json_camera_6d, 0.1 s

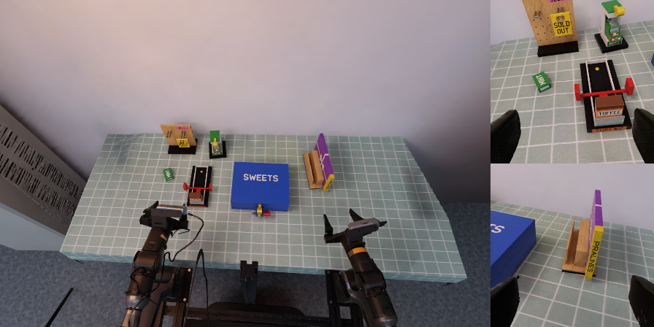R 307 172 908, -14 -66 74, 97 -23 -1, 79. L -246 143 909, 3 -52 85, 99 12 4, 81. Camera 1053, -2 -50 -86
{"right": {"position": [0.307, 0.172, 0.908], "rotation": [-0.175, -0.718, -0.673, 0.974, -0.227, -0.012], "gripper": 0.079}, "left": {"position": [-0.246, 0.143, 0.909], "rotation": [0.119, -0.846, -0.519, 0.992, 0.118, 0.036], "gripper": 0.081}}

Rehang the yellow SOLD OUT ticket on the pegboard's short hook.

{"right": {"position": [0.291, 0.161, 0.906], "rotation": [-0.271, -0.691, -0.671, 0.941, -0.337, -0.033], "gripper": 0.071}, "left": {"position": [-0.243, 0.104, 0.901], "rotation": [0.087, -0.862, -0.500, 0.996, 0.093, 0.012], "gripper": 0.072}}
